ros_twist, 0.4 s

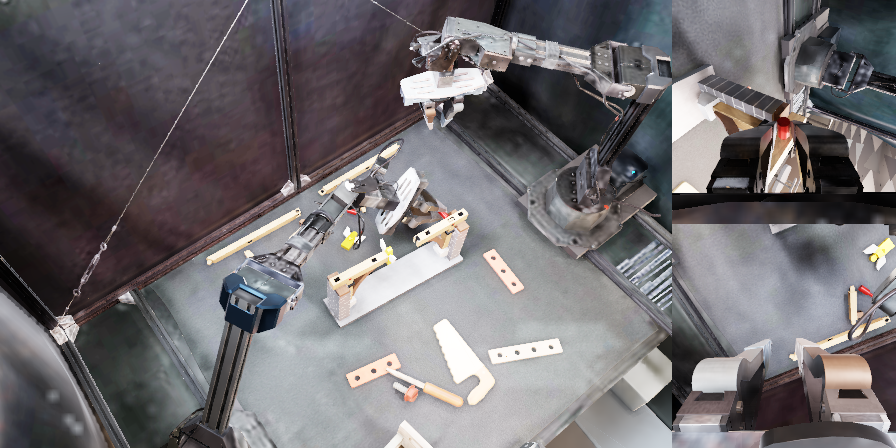R 242 -220 276, -1 -1 -100, 43 90 -2, 18. L 126 -151 155, -41 -78 -47, -3 -50 87, 10. Camera -285 417 1215, 41 -31 -86, -59 -80 0

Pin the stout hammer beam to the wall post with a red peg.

right_twist: {linear: {x: 0.000, y: 0.000, z: 0.000}, angular: {x: 0.00, y: 0.00, z: 0.00}}
right_gripper: {position: 0.018}
left_twist: {linear: {x: 0.001, y: -0.001, z: 0.003}, angular: {x: 0.00, y: 0.00, z: 0.00}}
left_gripper: {position: 0.005}
